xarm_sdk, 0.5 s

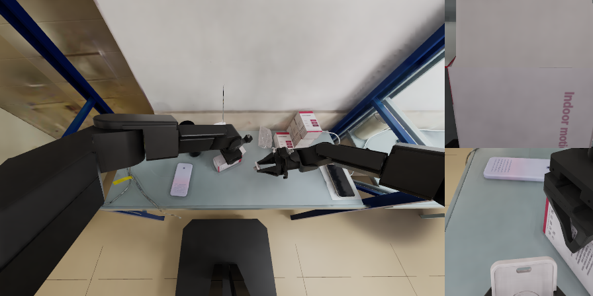R 434 -120 122, -3 94 -35, 100 4 0, 27. L 512 -5 52, 1 0 -100, -89 -46 -1, 61. Base. Camera 220 26 627, 51 -1 -86, -1 -100 0
right.set_servo_cartesian([433.9, -119.9, 122.0, 179.4, -69.8, 92.7])
right.set_gripper_position(234)
left.set_servo_cartesian([512.0, -5.4, 52.3, -179.7, -0.2, -62.7])
left.set_gripper_position(518)
base.move(0.0, 0.0, 0.0)

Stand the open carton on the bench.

right.set_servo_cartesian([434.0, -120.0, 121.9, 179.3, -69.7, 92.7])
right.set_gripper_position(185)
left.set_servo_cartesian([509.9, -5.4, 49.6, -179.9, -0.1, -62.6])
left.set_gripper_position(407)
